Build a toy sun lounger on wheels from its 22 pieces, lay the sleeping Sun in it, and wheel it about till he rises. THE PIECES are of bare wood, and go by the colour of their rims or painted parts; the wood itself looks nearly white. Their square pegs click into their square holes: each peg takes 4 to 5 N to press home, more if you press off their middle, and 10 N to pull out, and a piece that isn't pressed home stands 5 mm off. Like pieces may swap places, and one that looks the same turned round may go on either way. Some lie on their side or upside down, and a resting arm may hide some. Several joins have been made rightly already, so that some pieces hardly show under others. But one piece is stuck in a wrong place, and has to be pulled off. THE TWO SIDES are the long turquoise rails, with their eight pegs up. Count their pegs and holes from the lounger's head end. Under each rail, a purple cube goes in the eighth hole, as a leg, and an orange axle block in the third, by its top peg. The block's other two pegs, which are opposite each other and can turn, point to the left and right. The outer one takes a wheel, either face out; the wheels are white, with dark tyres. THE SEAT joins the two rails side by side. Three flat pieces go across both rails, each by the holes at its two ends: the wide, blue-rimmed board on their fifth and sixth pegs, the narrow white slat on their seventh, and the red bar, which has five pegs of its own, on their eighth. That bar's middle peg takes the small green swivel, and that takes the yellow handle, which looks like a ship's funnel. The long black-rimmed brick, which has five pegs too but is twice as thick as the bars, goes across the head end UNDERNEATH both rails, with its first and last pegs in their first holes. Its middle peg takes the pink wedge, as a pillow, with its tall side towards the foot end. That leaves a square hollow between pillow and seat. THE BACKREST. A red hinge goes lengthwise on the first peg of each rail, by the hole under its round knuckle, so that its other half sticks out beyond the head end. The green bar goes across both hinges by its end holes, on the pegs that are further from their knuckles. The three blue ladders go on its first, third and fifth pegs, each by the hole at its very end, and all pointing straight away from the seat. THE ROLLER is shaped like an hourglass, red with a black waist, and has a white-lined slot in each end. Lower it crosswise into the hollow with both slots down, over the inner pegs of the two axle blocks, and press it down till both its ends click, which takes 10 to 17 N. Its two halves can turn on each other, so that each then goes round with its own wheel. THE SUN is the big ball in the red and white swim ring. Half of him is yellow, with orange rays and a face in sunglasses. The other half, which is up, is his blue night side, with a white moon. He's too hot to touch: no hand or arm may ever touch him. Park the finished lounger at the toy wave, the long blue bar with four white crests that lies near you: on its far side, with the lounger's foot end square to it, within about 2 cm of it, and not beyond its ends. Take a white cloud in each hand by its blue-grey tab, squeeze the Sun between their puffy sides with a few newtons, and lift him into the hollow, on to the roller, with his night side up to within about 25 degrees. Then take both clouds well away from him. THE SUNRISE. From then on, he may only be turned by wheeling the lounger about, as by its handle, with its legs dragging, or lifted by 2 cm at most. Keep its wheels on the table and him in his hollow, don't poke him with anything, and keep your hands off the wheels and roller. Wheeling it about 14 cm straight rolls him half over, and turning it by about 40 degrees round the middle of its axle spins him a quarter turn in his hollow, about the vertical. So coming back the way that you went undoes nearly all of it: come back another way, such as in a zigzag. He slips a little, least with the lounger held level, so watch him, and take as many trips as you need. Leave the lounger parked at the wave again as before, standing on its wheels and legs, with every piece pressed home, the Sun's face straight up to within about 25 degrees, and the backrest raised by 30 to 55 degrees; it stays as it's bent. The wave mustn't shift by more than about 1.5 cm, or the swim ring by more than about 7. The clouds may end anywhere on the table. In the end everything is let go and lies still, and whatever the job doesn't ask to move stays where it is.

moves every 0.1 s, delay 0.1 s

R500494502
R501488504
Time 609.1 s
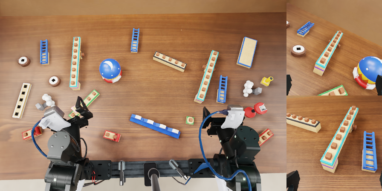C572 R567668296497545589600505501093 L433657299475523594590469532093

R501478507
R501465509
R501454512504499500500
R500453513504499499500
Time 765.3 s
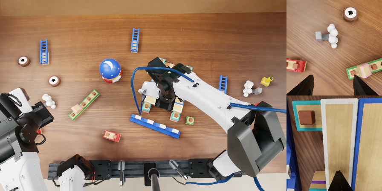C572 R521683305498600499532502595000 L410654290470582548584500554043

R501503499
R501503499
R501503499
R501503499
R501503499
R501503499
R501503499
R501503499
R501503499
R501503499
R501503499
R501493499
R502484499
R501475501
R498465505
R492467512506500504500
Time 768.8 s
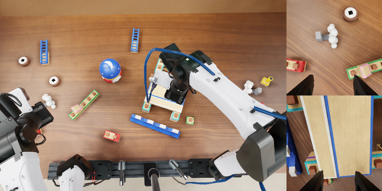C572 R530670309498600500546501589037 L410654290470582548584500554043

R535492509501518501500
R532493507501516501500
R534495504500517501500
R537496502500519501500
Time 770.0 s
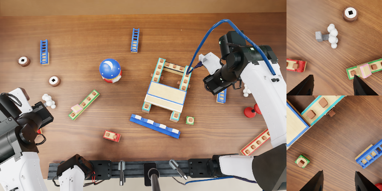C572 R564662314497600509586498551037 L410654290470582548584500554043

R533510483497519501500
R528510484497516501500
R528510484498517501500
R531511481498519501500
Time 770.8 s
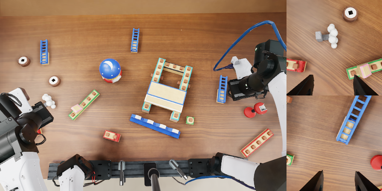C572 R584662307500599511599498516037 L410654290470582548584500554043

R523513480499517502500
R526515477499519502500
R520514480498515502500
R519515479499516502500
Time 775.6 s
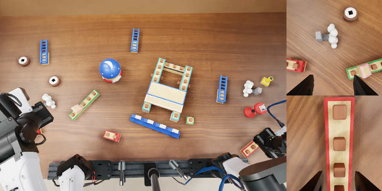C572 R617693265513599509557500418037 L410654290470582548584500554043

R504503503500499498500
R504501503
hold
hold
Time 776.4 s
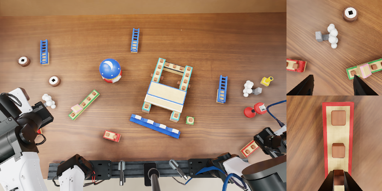C572 R618695265514598510557500418013 L410654290470582548584500554043

R499500500500500500489
R500500500500500500489
R499495501
R499490501
R500482501
R503473501
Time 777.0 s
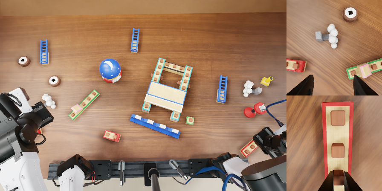C572 R617694265513599509558500418013 L410654290470582548584500554043

R510468503502500496490
R515466505502500494490
R514473505502500494490
R513481504502500495490
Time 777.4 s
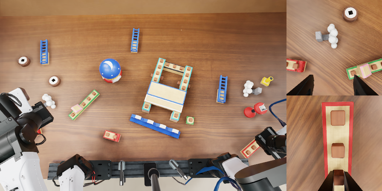C572 R615689265511599509558501418013 L410654290470582548584500554043

R511486503502500496490
R510487503501500496490
R510487503502500496490
R510487503502500496490
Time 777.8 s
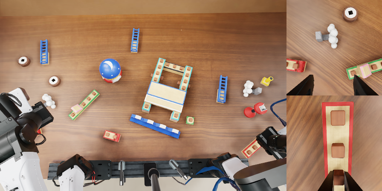C572 R616687265511599509558501418013 L410654290470582548584500554043

R509489503501500496490
R505494502
R502497500
hold
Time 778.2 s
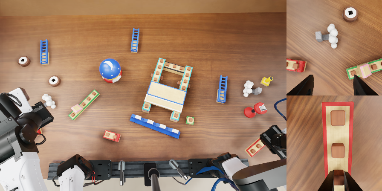C572 R618685266514599510558500418013 L410654290470582548584500554043

hold
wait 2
R499488505500497500490
R498475510500494500490
R496458521501488499490
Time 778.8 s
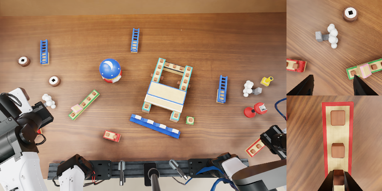C572 R617683266512599510558501419013 L410654290470582548584500554043

R494449528501484498490
R489447533502480498490
R487449535502478498490
R483454535501477498490
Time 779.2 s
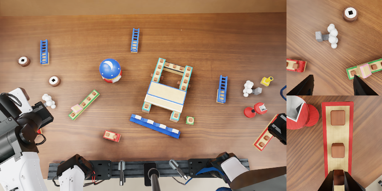C572 R614665275511599512572500430013 L410654290470582548584500554043

R480459536501476499490
R478466535500476500490
R476470534500476501490
R473473532500476501490
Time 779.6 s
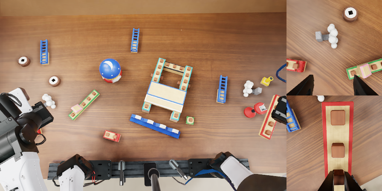C572 R607649286510598515587499452013 L410654290470582548584500554043

R471475532500476502490
R470480531500476502490
R470484530500477501490
R477492522500483502490
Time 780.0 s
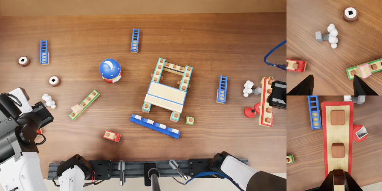C572 R598639296506598518597498476013 L410654290470582548584500554043

R477493522501483501490
R474493525501482501490
R477495522501484501490
R474496521501483501490
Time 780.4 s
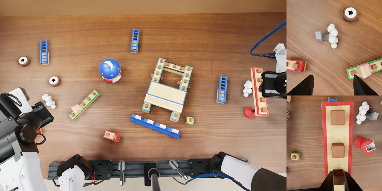C572 R590635303504598521600497495013 L410654290470582548584500554043

R469497521501482501490
R473499518500484501490
R470502516499483502490
R466503515499481502490
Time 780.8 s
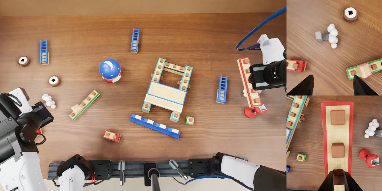C572 R582632309501597524599496512013 L410654290470582548584500554043

R470504512499484502490
R467506508498483502490
R462508507497482501490
R468508506497484502490
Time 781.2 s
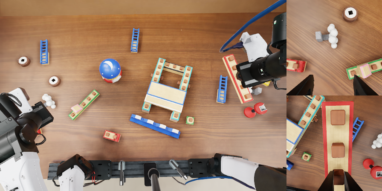C572 R570632312496597524594496532013 L410654290470582548584500554043

R467512502495484502490
R464514498495482501490
R468514498495484501490
R468519494494484501490
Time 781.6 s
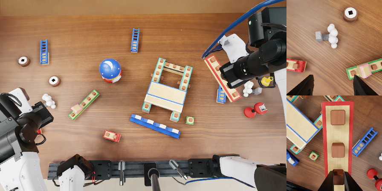C572 R561633312492597522588496547013 L410654290470582548584500554043

R465524492492483500490
R468525492492484500490
R468527493493484500490
R466530493494483500490
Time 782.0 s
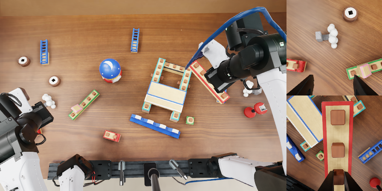C572 R551635310490598518579497561013 L410654290470582548584500554043

R468530492494484500490
R469532490494484500490
R467534488494483500490
R468534487494483500490
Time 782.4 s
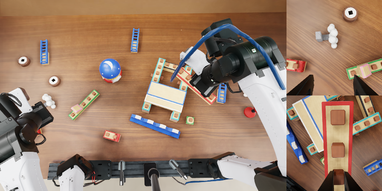C572 R539642308487598516566497575013 L410654290470582548584500554043

R469536485494484500490
R469539484495484500490
R469541481494483499490
R472542480494484499490
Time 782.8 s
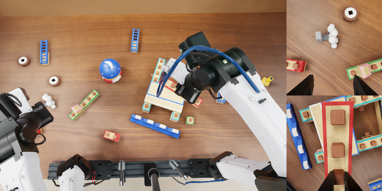C572 R530649305484598514554497584013 L410654290470582548584500554043

R475543481494485499490
R480543481494487498490
R486535483494491498490
R491532485494493498490
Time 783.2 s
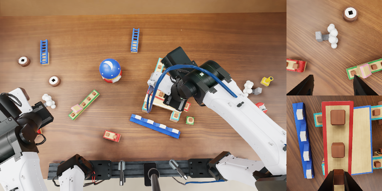C572 R522658302482598511541497591013 L410654290470582548584500554043

R493531488494494499490
R494531488494495498490
R495529487494495498490
R496526488495495498490
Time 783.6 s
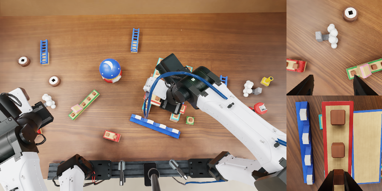C572 R519663300482598510537497593013 L410654290470582548584500554043

R498523489495496498490
R499523490495497498490
R500523490494497498490
R500525489494497498490
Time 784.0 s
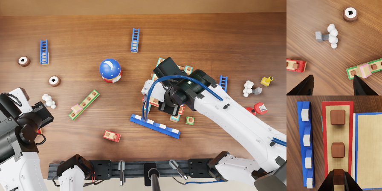C572 R518666300482598510535497594013 L410654290470582548584500554043

R500525489495497498490
R500522489495498498490
R501519490494498498490
R501516491495498498490
